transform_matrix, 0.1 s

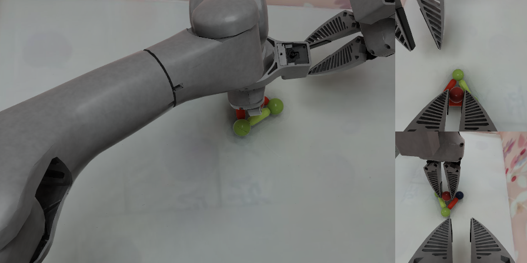R 577 -169 117, -4 51 -86, 100 9 0, 42. L 520 -70 60, 0 -30 -95, -100 2 0, 32. Camera 285 132 799, 23 -11 -97, -8 -99 9
right matrix: -0.074 0.996 -0.042 0.577 0.857 0.085 0.509 -0.169 0.510 0.002 -0.860 0.117; gripper: 0.042
left matrix: -0.015 -1.000 -0.004 0.520 -0.953 0.015 -0.304 -0.070 0.304 -0.001 -0.953 0.060; gripper: 0.032

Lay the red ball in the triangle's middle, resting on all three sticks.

right matrix: -0.076 0.996 -0.044 0.577 0.857 0.088 0.508 -0.169 0.510 0.001 -0.860 0.117; gripper: 0.044
left matrix: -0.016 -1.000 -0.004 0.520 -0.953 0.016 -0.304 -0.070 0.304 -0.001 -0.953 0.047; gripper: 0.000
